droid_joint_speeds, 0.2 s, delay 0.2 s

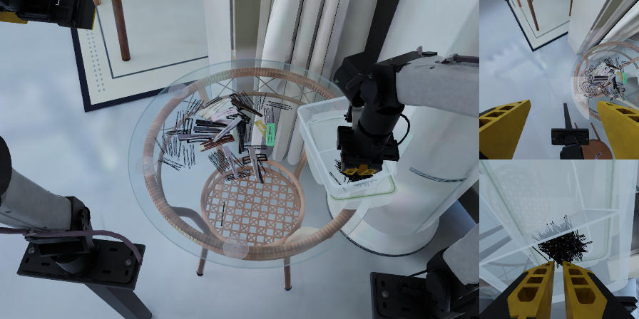R joints 31 93 57 -56 0 29, 226 -174 52, -2 -1 -100, 3 -100 1, 10. L joints 13 77 98 -85 7 13, 273 349 310, 46 -2 -89, -3 -100 1, 94. Camera -199 1 695, 54 7 -84, 12 -99 0

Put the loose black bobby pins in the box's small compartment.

[0.41, -0.02, 0.40, -0.34, -0.01, 0.40, 0.89, 0.00, 0.00, 0.00, 0.00, 0.00, 0.00, 0.00]
